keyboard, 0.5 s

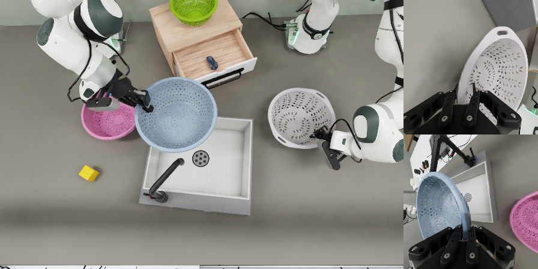R -206 727 359, 49 86 -16, -83 52 21, 12. L 445 974 320, -27 88 39, -50 -47 73, 39. Camera 1026, -3 94 34, 100 4 0

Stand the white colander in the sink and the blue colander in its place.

R> x12
